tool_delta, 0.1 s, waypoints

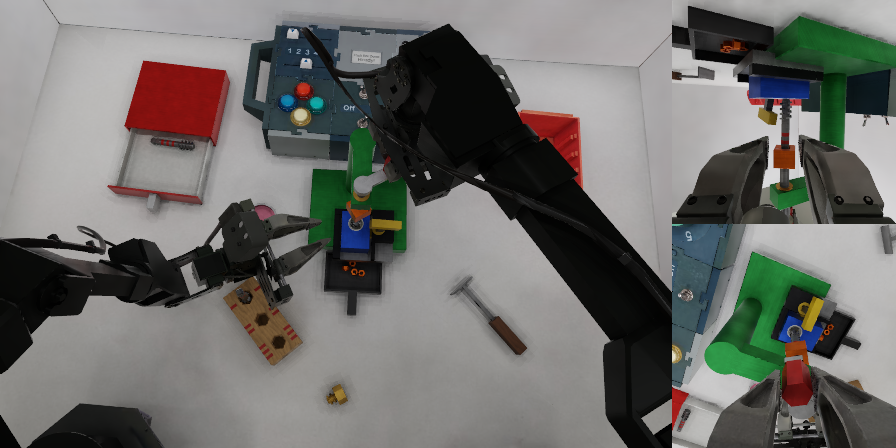R 76 530 238, -1 100 2, 35 2 -94, 20. L -17 670 190, 87 28 40, -42 1 91, 26. Camera 774, 1 96 29, 100 -1 0

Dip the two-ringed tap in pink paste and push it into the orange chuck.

R500503513498500501480 L499501498499501501501
